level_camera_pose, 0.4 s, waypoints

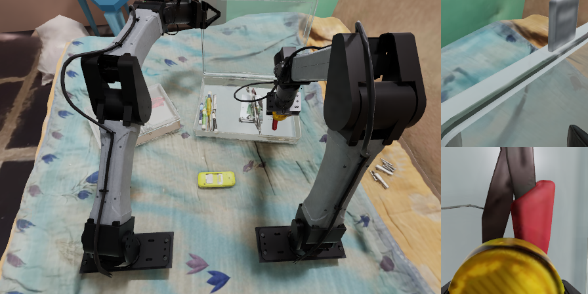R 217 566 455, 16 96 23, 98 -13 -11, 55. L -27 354 688, 76 27 58, 63 -16 -76, 61. Camera 603, 1 87 49, 100 -1 0
R554641364516596523598487489055 L493588422576527558563484424061

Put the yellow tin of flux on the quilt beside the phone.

R547622362514596523599488492013 L494588421578527557562483424061
